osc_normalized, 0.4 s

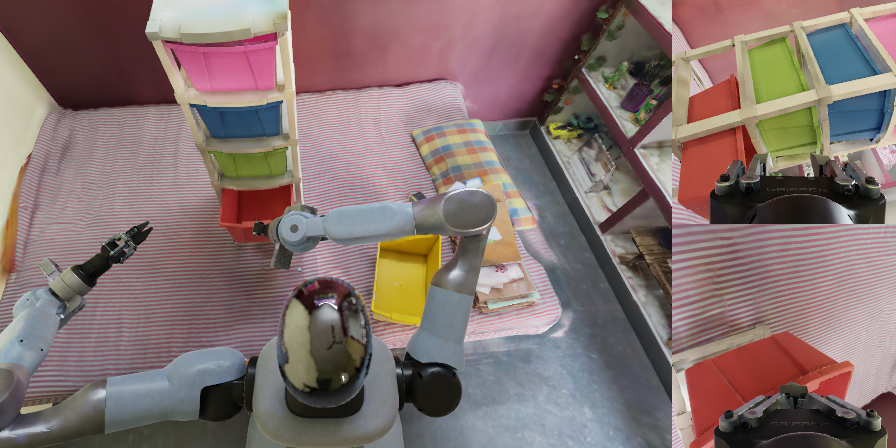R 432 198 377, 45 49 -75, -5 85 52, 0. L 397 474 454, 76 -65 0, -17 -20 97, 43. Camera -111 -1 1313, 52 -3 -86, -1 -100 2

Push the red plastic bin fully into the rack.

[0.018, 0.004, -0.066, 0.000, 0.000, 0.000, 1.00, 0.000, 0.000, 0.000, 0.000, 0.000, 0.000, 0.16]
